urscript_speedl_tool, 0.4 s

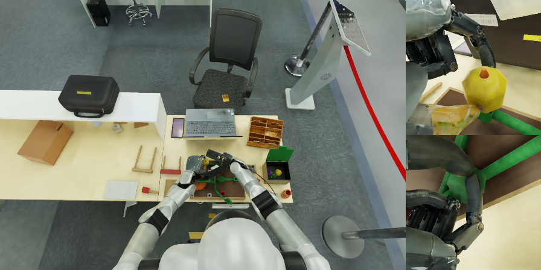R 85 1213 427, -48 85 -22, 10 30 95, 0, tips 31 118 120, 18 126 127, 2 107 74, -20 110 78, -39 109 74. L 2 1174 428, 35 90 26, 16 22 -96, 37, tips 55 -110 116, 60 -154 129, 28 -105 68, 7 -114 72, -12 -119 68. Camera 1291, -1 89 46, 100 1 0

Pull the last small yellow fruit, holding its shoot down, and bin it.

speedl(in_tool([0.004, -0.001, -0.001, 0.00, 0.00, 0.00]), a=5) # right
rq_move(254) # right
set_thumb([0.000, 0.000, 0.000]) # right
set_index([0.000, 0.000, 0.000]) # right
set_middle([0.000, 0.000, 0.000]) # right
set_ring([0.000, 0.000, 0.000]) # right
set_little([0.000, 0.000, 0.000]) # right
speedl(in_tool([0.004, -0.002, -0.013, 0.00, 0.00, 0.00]), a=5) # left
rq_move(255) # left
set_thumb([0.000, -0.002, -0.001]) # left
set_index([0.000, 0.000, 0.000]) # left
set_middle([0.000, 0.000, 0.000]) # left
set_ring([0.000, 0.000, 0.000]) # left
set_little([0.000, 0.000, 0.000]) # left
